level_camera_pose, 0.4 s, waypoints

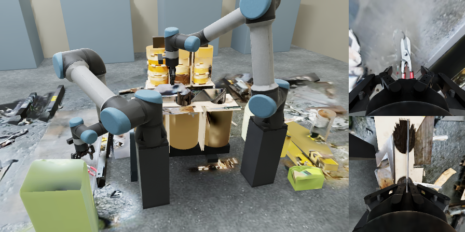R -9 513 1355, 2 99 11, -11 -11 99, 3. L -549 982 1198, 0 100 0, 64 0 77, 85. Camera 653, 0 48 88, 100 0 0
R498628589502599511489489599003 L363745550500600500564500577085

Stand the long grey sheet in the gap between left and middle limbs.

R494631589503599510489490599000
